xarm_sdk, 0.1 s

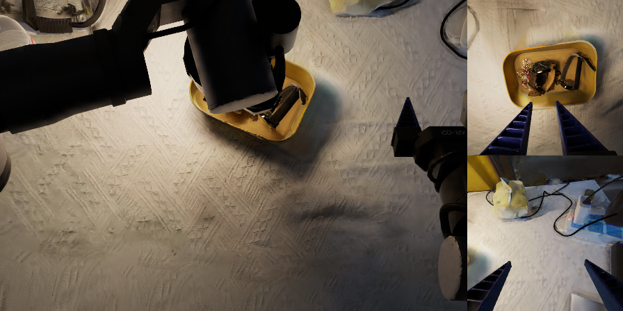R 439 -223 91, 81 11 -58, 14 -99 0, 103. L 415 57 102, 13 -5 -99, -38 -93 -1, 36. Camera 184 28 1011, 16 2 -99, 14 -99 0
right.set_servo_cartesian([438.7, -222.8, 90.7, 180.0, -54.5, 8.1])
right.set_gripper_position(850)
left.set_servo_cartesian([415.2, 56.9, 102.1, -179.7, -8.0, -22.1])
left.set_gripper_position(296)

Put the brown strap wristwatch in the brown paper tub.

left.set_servo_cartesian([367.6, 90.4, 123.9, -179.9, -7.8, -22.9])
left.set_gripper_position(300)
